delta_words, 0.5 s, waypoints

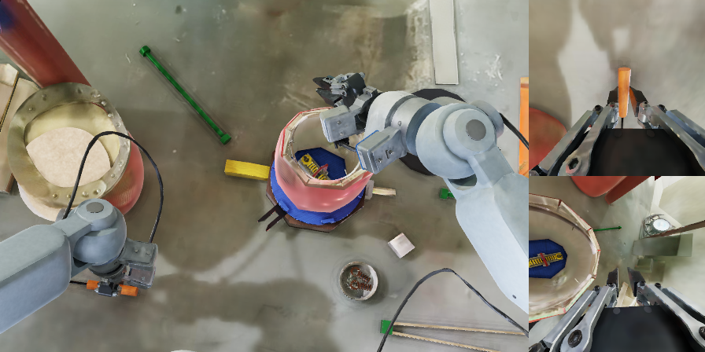R 90 935 376, -52 67 54, -31 -73 61, 19. L -288 1220 61, -8 97 -24, -15 -25 -96, 19. Camera 1247, 0 97 23, 100 0 0

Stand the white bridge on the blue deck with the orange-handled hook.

R tipaway 0 close 1 L left 2 down 8 away 2 tipaway 0 open 16
